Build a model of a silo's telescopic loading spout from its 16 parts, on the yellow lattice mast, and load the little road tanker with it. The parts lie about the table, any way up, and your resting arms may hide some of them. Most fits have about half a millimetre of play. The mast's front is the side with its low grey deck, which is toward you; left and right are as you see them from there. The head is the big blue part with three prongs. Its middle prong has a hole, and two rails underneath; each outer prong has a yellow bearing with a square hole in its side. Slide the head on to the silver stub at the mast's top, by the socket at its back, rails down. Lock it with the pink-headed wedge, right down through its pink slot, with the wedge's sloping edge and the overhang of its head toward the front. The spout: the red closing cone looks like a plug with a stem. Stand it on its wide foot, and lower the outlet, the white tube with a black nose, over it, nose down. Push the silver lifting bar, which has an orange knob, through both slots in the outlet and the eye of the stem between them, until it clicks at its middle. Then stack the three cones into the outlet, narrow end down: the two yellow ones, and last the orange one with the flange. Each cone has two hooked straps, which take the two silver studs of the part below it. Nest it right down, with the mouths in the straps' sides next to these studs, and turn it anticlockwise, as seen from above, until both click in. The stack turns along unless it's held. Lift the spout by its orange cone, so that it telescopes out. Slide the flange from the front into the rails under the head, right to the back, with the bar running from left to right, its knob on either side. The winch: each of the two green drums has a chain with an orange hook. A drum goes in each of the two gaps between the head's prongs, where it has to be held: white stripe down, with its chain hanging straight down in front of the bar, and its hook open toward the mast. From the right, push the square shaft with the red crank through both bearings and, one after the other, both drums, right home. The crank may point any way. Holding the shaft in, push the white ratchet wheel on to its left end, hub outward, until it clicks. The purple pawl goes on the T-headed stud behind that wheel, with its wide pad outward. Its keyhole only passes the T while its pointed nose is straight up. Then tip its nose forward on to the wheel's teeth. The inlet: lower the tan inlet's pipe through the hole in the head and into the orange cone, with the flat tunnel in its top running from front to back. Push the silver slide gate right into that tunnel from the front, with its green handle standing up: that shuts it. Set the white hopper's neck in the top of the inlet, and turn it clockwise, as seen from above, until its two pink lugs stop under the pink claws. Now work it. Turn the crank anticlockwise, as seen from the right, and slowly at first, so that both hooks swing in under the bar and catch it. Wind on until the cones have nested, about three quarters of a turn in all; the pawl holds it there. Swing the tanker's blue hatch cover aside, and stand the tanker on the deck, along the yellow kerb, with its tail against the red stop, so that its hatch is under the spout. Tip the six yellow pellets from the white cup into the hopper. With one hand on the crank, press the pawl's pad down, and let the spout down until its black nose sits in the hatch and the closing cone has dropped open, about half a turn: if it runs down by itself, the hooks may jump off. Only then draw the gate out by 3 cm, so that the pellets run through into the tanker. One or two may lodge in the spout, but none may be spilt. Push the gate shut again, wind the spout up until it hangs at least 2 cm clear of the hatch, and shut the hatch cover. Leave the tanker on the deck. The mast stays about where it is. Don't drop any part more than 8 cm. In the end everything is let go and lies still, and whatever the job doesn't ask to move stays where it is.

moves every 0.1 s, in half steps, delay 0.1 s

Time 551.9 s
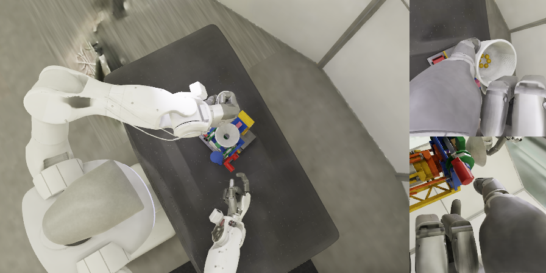C582 R526769249465465587448430451034e493734134 L515722311520561577594509468053e407669299

L501494472498502496490
L501494472498502496490
L501496472
L501496472498502496490e501508513
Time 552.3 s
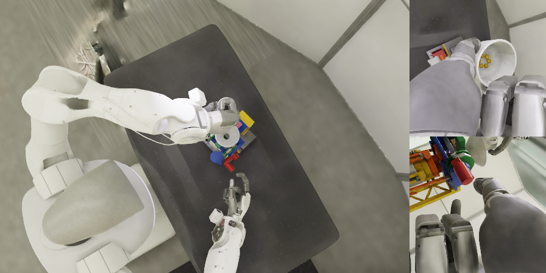C582 R526769249465465587448430451034e493734134 L516722305522562575594507466053e407669299

L501496477e500512519
L501502479497502498490
L503504473498504496490
L501504472
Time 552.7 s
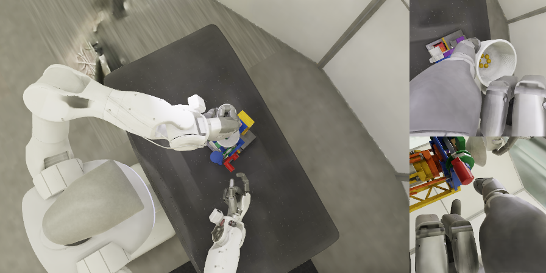C582 R526769249465465587448430451034e493734134 L516722299525562574593504465053e407670300

L500504474499502497490
L501504472498504496490e505510510
L503504473e507512512
L501504479498502499490
